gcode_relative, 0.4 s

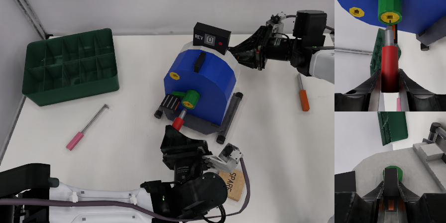R 487 -123 174, 39 89 -26, -10 -24 -97, 16. L 253 29 157, 99 -1 -14, -13 -33 -93, 22. Camera -3 6 703, 50 7 -86, 4 -100 -5

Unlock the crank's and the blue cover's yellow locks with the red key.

T1 G91 G1 X0.0 Y0.0 Z0.0 A0.0 B0.0 C0.0 S3.7
T2 G91 G1 X1.3 Y-0.7 Z0.4 A-0.1 B0.1 C0.1 S0.0
